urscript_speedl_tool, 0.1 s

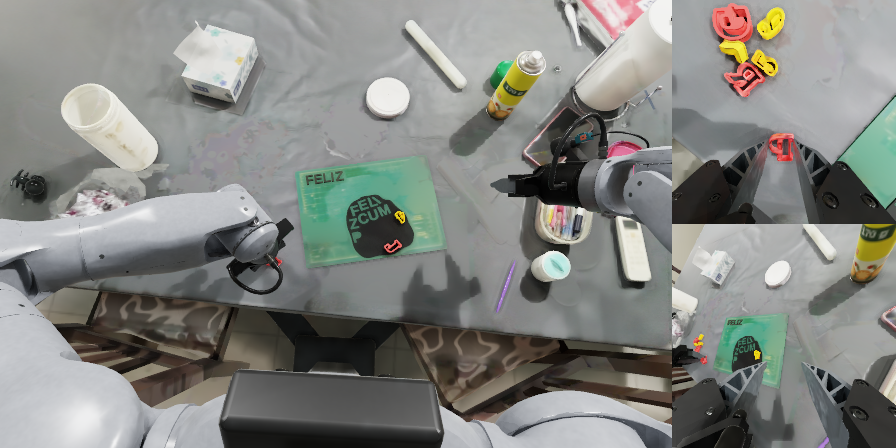R 302 664 271, -47 82 34, 88 40 24, 41. L -136 810 164, 0 100 -1, 74 1 67, 29. Camera 825, 0 96 28, 100 0 0

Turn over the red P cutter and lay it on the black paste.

speedl(in_tool([-0.003, -0.040, 0.008, 0.16, 0.06, -0.08]), a=5) # right
rq_move(127) # right
speedl(in_tool([0.000, 0.000, -0.062, 0.00, 0.00, 0.00]), a=5) # left
rq_move(189) # left
